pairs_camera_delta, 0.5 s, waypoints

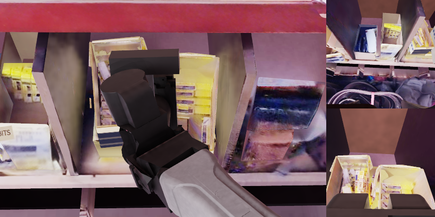R -10 -4 782, 6 -50 86, 100 -2 -8, 3. L -262 137 521, -6 -24 97, 100 -6 4, 73. Camera 829, 1 -54 -84

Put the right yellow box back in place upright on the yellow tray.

R: position x=-1 y=-3 z=+0 rotation rx=+0.3 ry=-0.3 rz=+0.3 grip=-3 | L: position x=+0 y=+0 z=+0 rotation rx=-0.1 ry=+0.0 rz=+0.0 grip=+1
